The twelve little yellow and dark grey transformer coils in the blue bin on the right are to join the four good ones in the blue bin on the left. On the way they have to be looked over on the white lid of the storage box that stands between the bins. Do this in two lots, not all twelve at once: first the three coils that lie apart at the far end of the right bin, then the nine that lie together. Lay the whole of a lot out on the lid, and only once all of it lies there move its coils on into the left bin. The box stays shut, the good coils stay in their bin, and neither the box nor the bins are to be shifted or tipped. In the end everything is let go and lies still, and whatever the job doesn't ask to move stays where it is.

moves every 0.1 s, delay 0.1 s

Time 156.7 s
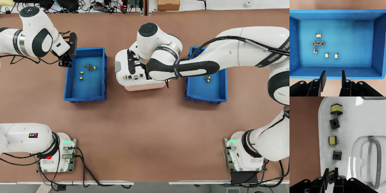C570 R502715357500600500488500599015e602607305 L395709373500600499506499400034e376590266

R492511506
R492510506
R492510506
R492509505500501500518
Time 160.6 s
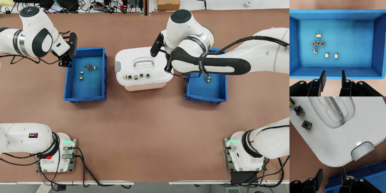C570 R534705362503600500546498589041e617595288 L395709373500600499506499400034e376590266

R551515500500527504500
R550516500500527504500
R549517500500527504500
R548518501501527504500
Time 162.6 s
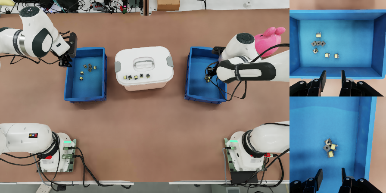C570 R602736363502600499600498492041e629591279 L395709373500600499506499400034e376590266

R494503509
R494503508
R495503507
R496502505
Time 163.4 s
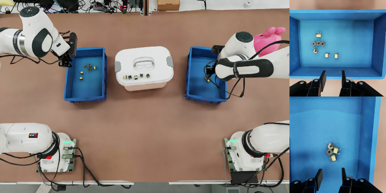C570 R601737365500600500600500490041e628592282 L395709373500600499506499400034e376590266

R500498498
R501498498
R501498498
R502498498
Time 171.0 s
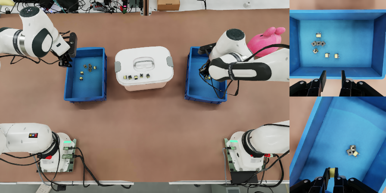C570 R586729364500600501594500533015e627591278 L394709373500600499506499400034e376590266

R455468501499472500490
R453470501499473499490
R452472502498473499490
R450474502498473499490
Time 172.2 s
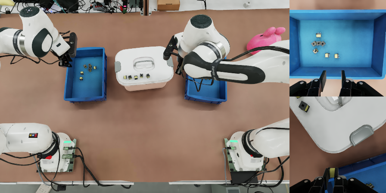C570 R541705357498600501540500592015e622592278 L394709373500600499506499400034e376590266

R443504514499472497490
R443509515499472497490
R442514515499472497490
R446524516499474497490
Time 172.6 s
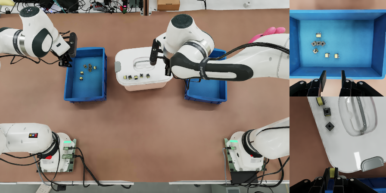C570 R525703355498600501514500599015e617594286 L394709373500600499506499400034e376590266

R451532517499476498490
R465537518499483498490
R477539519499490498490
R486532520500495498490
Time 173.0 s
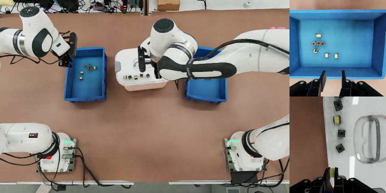C570 R513709354499600499492501600015e610599296 L394709373500600499506499400034e376590266

R491525521501497499490
R493519520
R494516520503498500490
R495514519503499500490
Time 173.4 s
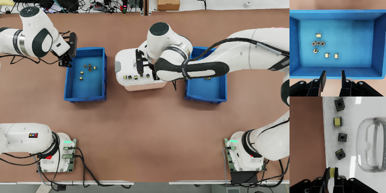C570 R511714355500600498490502599015e608602300 L394709373500600499506499400034e376590266

R496515519
R496515518
R497515518
R497515518
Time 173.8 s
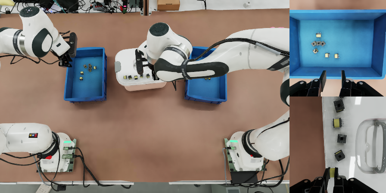C570 R511714355499600498490502599015e607602300 L394709373500600499506499400034e376590266

R497514518
R497514518
R497513518
R497512516501500499518
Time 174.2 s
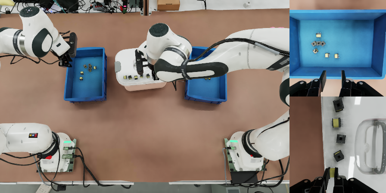C570 R510716356500600499489501599015e607602301 L394709373500600499506499400034e376590266

R497508512500500500518
R497504508500501500518
R498500504500501500508
R500497500
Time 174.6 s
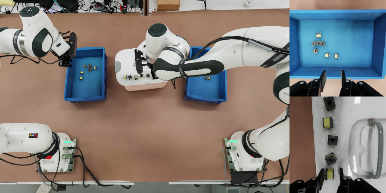C570 R510719359500600499489501599033e606605304 L394709373500600499506499400034e376590266

R502496498
R503497497
R504497497
R504497497
R504497497
R504497497
R504498497
R504498497
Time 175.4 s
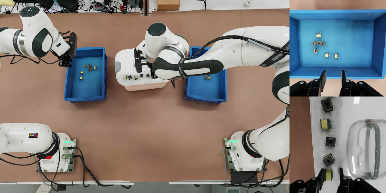C570 R509719360500600500489500599033e605605304 L394709373500600499506499400034e376590266

R503499498
R503500498
R502501499
R502501499
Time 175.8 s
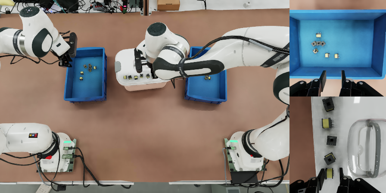C570 R510718360500600500489500599033e606604304 L394709373500600499506499400034e376590266

hold
hold
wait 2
R501486501
R503472501
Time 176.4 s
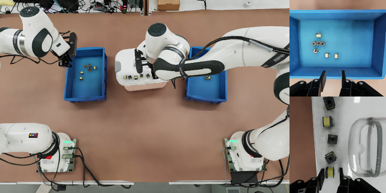C570 R510718359501600500489500599033e606604303 L394709373500600499506499400034e376590266

R521458503500504501500
R537448503499507501500
R559458504499510501500
R575472504499510501500
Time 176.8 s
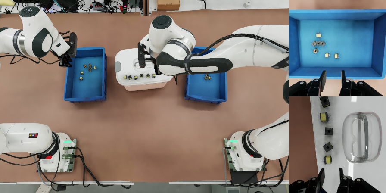C570 R516708362501600501495499600033e610600298 L394709373500600499506499400034e376590266

R585493504499510501500
R588508504498510501500
R585518505499510502500
R581524507500510503500
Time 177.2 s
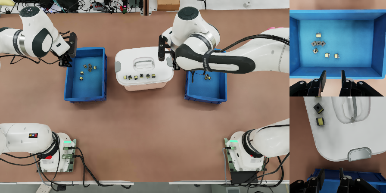C570 R541704364503600500507500600033e619594286 L394709373500600499506499400034e376590266

R577527507500510504500
R575528507500510504500
R573530508501510504500
R571531509501510505500
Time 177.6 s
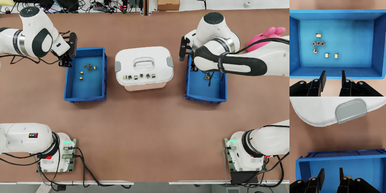C570 R567714367504600499520500598033e625592280 L394709373500600499506499400034e376590266

R569533509501510505500
R568535510501510504500
R562535510501509504500
R556535511501509504500
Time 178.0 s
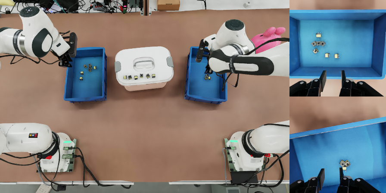C570 R591725369503600499532500595033e628591279 L395709373500600499506499400034e376590266

R542532511501506503500
R530530511501504503500
R514522511
R504514511
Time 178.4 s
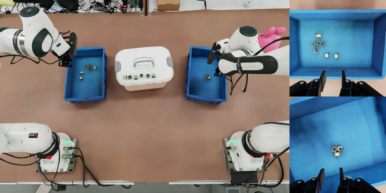C570 R606734369502600499540500592033e629591282 L395709373500600499506499400034e376590266

R498507511
R496503511501498502500
R496502511501498502500
R497502510
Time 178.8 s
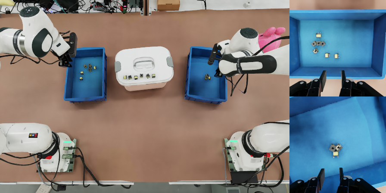C570 R607736370501600500540500592033e630592284 L395709373500600499506499400034e376590266

R497503508
R496502505
R495502502
R495501500
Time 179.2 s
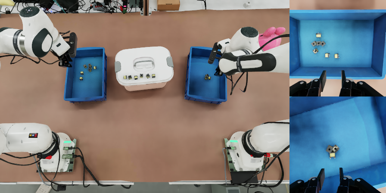C570 R607736372500600500539500592033e630592286 L395709373500600499506499400034e376590266

R496499499
R498498498
R500498498
R501498498
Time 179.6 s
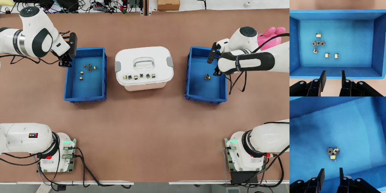C570 R606737372500600500539500592033e629592287 L395709373500600499506499400034e376590266

R501498499
R501498499
R501498498
R501498498
R501498498
R501498498
R501498498
R498509499
R496520499
R495532499
R495543499
R496544500
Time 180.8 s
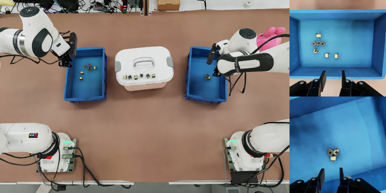C570 R605740372499600501539500592033e629593289 L395709373500600499506499400034e376590266

R498542501
R499531503
R499520504
R499511505
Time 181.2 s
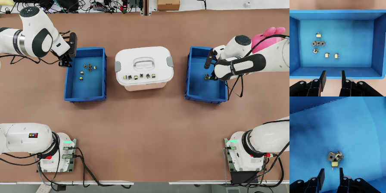C570 R605749371498600500539501592033e628595296 L395709373500600499506499400034e376590266

R499506506
R499506506
R500506505
R500507504
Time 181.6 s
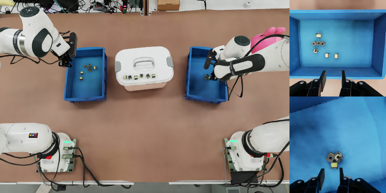C570 R605750371499600500539501592033e628596298 L395709373500600499506499400034e376590266

R499506503
R499505502
R500503501
R500505501
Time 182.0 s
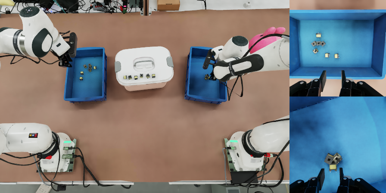C570 R604751372500600500539500592033e628597300 L395709373500600499506499400034e376590266

R501507500
R501508500
R500509499
R500509499
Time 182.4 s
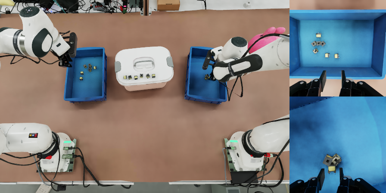C570 R604753372500600500539500592033e628598302 L395709373500600499506499400034e376590266

R500508499
R500505499
R499502500
hold
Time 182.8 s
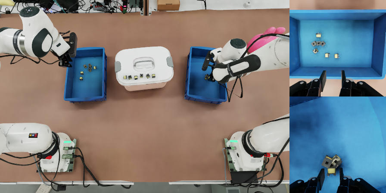C570 R605756372500600500539501592033e627599304 L395709373500600499506499400034e376590266

hold
R500498499500500500467
R500498499500500500467
R500498498500500500469
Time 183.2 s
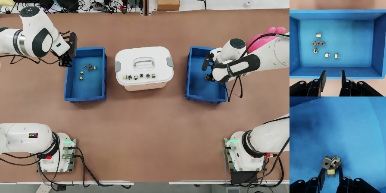C570 R604756372500600500539500592023e627599305 L395709373500600499506499400034e376590266

R500498498500500500486
R500498498500500500487
R501498499500500500487
R501498499500500500487
R501498499
R501498499
R501498498
R501498498
R501498498
R501498498
R501498498
R501498498
R501498498
R501499498
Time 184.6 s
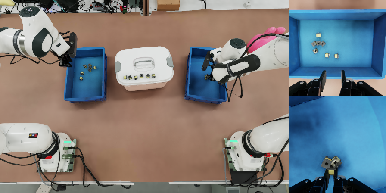C570 R604756372500600500539500592014e627599305 L395709373500600499506499400034e376590266

hold
hold
hold
hold
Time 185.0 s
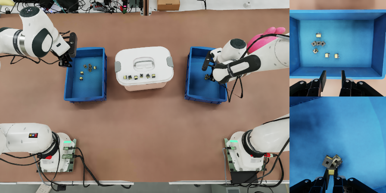C570 R605756372500600500539500592014e627598303 L395709373500600499506499400034e376590266

hold
R498488500
R497476500
R487455499500497500490
R477439497500493500490
R459429494500490500490
R445425492500487501490
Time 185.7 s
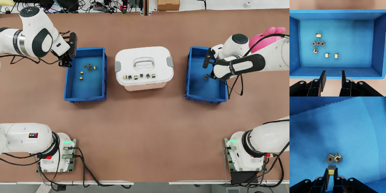C570 R602745372501600499537500593014e628595295 L395709373500600499506499400034e376590266

R433431490500486501490
R426439490500486501490
R421449491500486501490
R417457492499487501490
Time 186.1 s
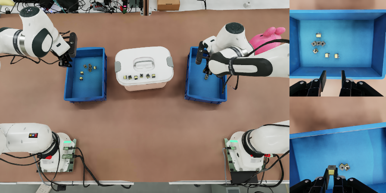C570 R584724368501600501523499597014e627591279 L395709373500600499506499400034e376590266

R413465493498488501490
R410470493498488501490
R407477494497488501490
R404485496497488501490
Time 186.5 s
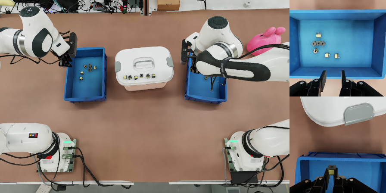C570 R561711363500600502508498600014e625591276 L395709373500600499506499400034e376590266

R405495499497489500490
R406503502497489499490
R416514504497490499490
R424522506497492499490
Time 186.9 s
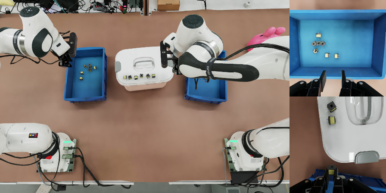C570 R535706359499600502494498600014e620593283 L395709373500600499506499400034e376590266

R445529508498496499490
R461532510
R476528511
R483522511
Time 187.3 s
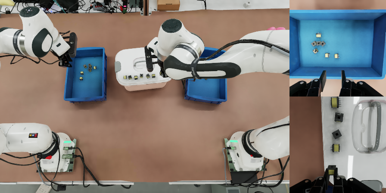C570 R521711357500600500488500599014e613597294 L395709373500600499506499400034e376590266

R486516511
R487513511
R487512511
R487512510
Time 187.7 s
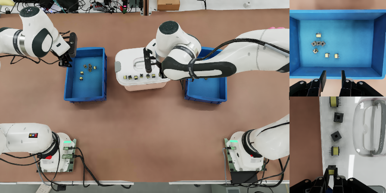C570 R521714358501600499488501599014e611599296 L395709373500600499506499400034e376590266

R488513510
R488513510
R488512510
R488511510
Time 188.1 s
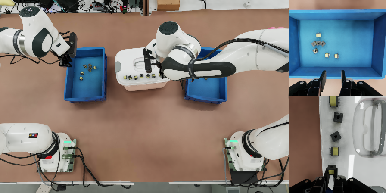C570 R521715358501600499488501599013e611599297 L395709373500600499506499400034e376590266

R488510510
R488510510
R489510508500501501519
R491507505499500501519
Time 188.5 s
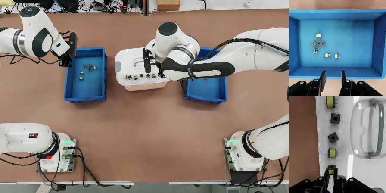C570 R519716359501600500489500599013e611600298 L395709373500600499506499400034e376590266

R494504503499500500519
R497500501500500500509
R500498499
R502497498
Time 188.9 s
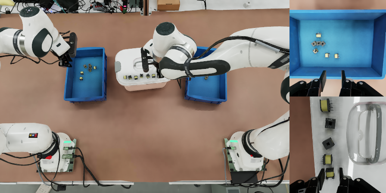C570 R517719361500600500489500599033e609602301 L395709373500600499506499400034e376590266

R503497498
R504497499
R505497499
R505497499
R505497499
R505497499
R505498499
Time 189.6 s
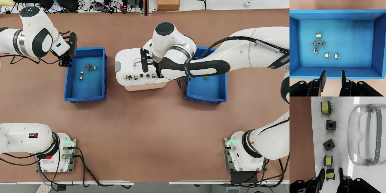C570 R516718360500600500489500599033e609602301 L395709373500600499506499400034e376590266

R505499499
R504500499
R504501499
R503501500
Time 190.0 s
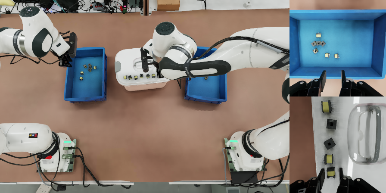C570 R517717360500600500489500599033e609601300 L395709373500600499506499400034e376590266

hold
hold
hold
hold
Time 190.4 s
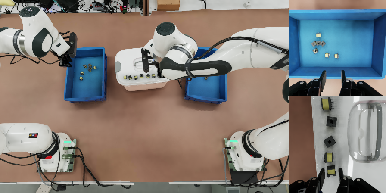C570 R518718360501600500489500599032e610601300 L395709373500600499506499400034e376590266

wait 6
R501488500500499501500
R504475501500498501500
R524466503500491500500
R544461504499484500500
R564474505498479500500
R577488505498477500500
